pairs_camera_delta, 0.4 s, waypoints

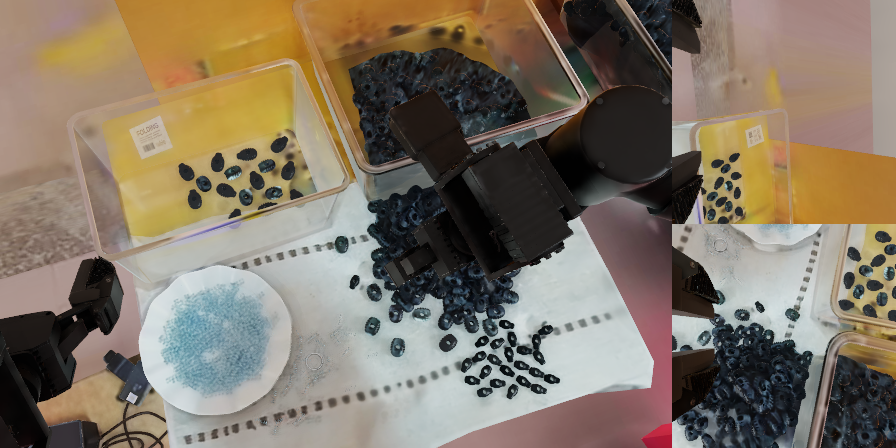R 96 39 785, -19 22 96, 85 -46 27, 28. L -287 42 674, -19 -51 84, 97 -21 10, 82. Camera 879, 0 -38 -92

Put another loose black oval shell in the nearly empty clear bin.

R: position x=+81 y=+74 z=+60 rotation rx=-4.2 ry=+7.3 rz=-2.2 grip=+1
